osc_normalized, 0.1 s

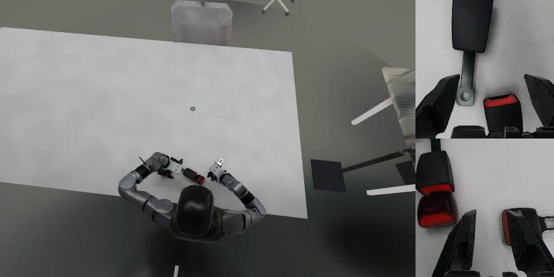R 240 -36 59, 44 60 -67, 80 -59 -1, 30. L 215 156 58, -15 -38 -91, -95 31 3, 70. Camera 25 -26 1066, 38 3 -93, 10 -99 1

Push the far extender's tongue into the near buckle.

[0.025, -0.033, 0.000, -0.014, 0.015, -0.029, 0.36, 0.004, 0.045, -0.003, 0.002, 0.001, 0.026, -0.71]
